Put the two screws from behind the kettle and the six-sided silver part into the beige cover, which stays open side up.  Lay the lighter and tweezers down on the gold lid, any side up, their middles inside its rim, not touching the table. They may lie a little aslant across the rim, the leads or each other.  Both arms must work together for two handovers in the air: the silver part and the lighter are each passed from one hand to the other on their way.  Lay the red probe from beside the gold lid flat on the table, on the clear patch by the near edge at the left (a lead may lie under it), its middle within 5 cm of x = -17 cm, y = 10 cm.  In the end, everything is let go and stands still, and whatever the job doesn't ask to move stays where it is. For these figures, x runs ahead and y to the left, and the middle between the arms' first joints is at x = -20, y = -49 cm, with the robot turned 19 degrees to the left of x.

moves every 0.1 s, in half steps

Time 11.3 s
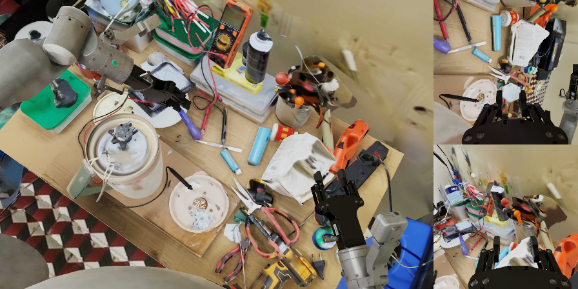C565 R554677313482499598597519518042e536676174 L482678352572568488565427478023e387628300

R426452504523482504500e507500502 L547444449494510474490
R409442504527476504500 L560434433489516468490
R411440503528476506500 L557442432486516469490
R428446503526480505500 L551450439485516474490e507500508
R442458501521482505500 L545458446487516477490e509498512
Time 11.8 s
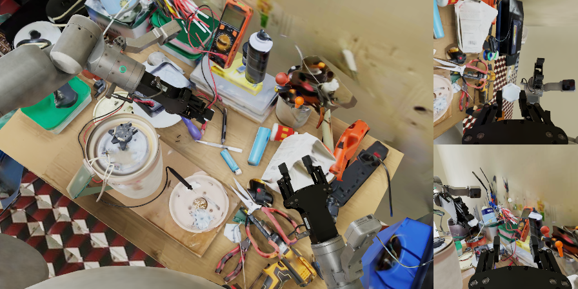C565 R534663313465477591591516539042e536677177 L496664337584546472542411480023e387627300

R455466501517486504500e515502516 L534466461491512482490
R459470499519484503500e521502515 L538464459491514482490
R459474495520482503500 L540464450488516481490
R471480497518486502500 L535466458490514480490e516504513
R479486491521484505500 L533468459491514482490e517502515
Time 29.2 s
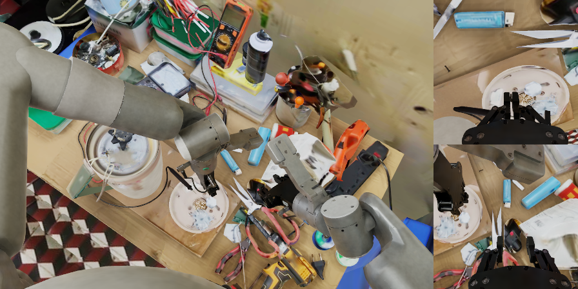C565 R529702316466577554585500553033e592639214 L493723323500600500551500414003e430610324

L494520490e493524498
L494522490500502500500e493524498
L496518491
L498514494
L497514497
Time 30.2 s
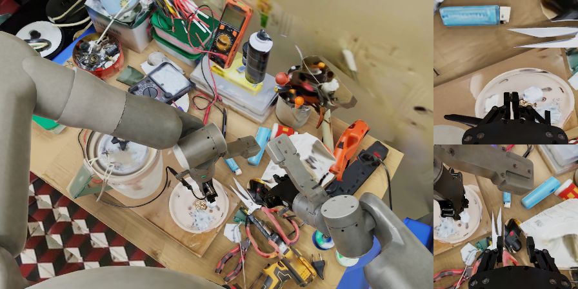C565 R529702316466577554585500553033e592639214 L492728321501600500551500414003e429614324

L497504499
L497504499
L497504499
L497504499
L497504499
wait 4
L501500502500502500510
L501498502500502500510
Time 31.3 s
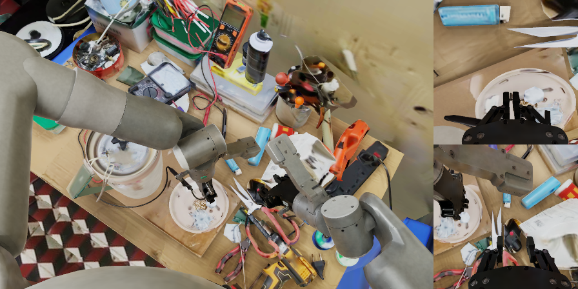C565 R529702316466577554585500553033e592639214 L492729321500600500550500413008e429614324

L503474507500496500507
L507450517500490500500
L510456548501482497500
L510474569502476493500
L503488568502476495500e481512497
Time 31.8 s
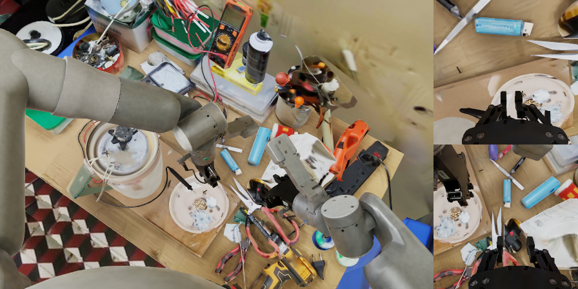C565 R529702316466577554585500553033e592639214 L493722330502600501561499421012e427611324

L488492563499472498500e479518495
L472500559496468501500
L476502542498478501500
L479506534497480503500
L477514533495476504500
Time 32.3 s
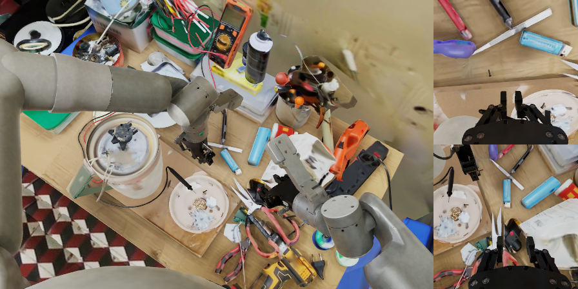C565 R529702316466577554585500553033e592639214 L488722342501600498577499436012e425614323

L479512530499482503500e492524497
L486518519499488503500e491530495
L488524513496488501500
L488522513499490503500
L496518506498494501500
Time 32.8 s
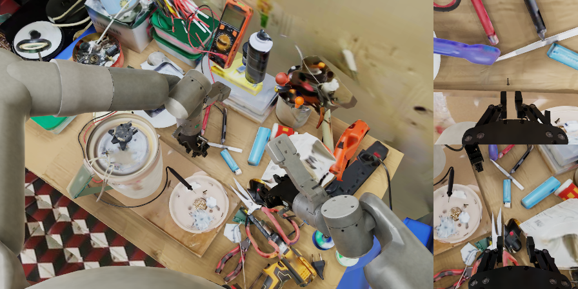C565 R529702316466577554585500553033e592639214 L484727347498600498583500444012e424619322

L499516503498496501500
L499516503498496501500e496526495
L501512502e493526494
L499512498
L496512500
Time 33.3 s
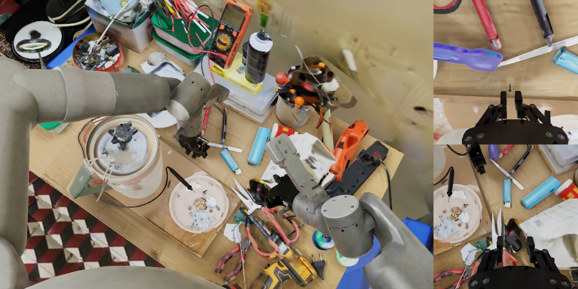C565 R529702316466577554585500553033e592639214 L484731348498600497584500446012e425623322

L498510501500498500500
L501510502
L503506501e496518495
Le493516494
L501502497
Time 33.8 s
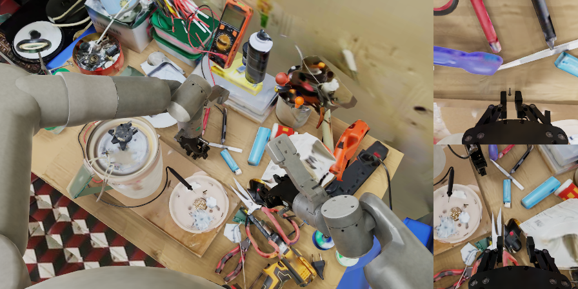C565 R529702316466577554585500553033e592639214 L484732348498600497584500446012e425625321

hold
hold
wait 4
L500506500
L500510500
L501510497
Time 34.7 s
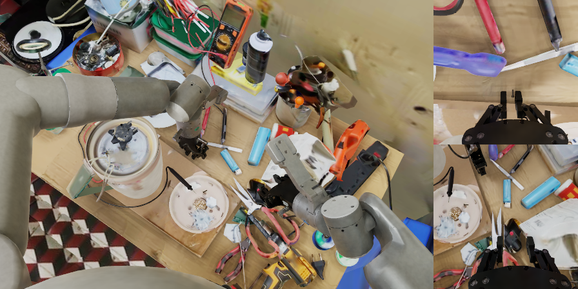C565 R529702316466577554585500553033e592639214 L483733348497600497585501447012e425626321

L504510499
L504510499
L503508497e498516494
L503508497e495518493
L502510495
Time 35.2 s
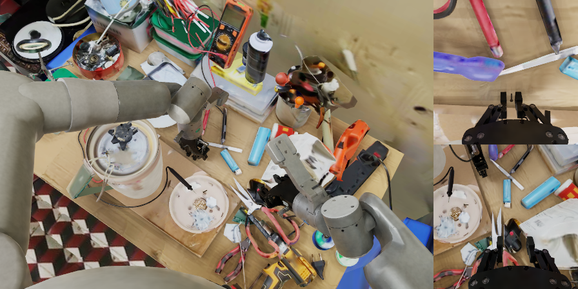C565 R529702316466577554585500553033e592639214 L484735348498600497585500447012e425629320

L501506497
L501504497
L501504497
L501504497
L501504497
L501504497
L501504497
L501504497
L500504496
L500504496
L501504497
L501504497
L500504496
L500504496500500500493
L500504496500500500493
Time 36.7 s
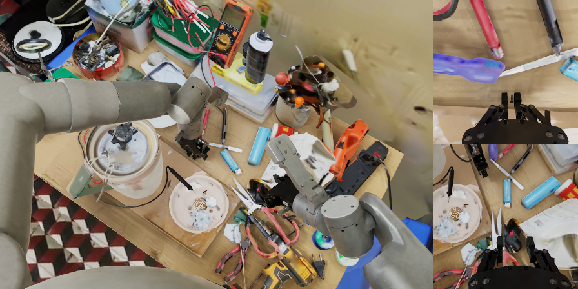C565 R529702316466577554585500553033e592639214 L484735348498600497585500447006e425629320

L499502496
L501502497
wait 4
L503492497
L503482497
L506464500
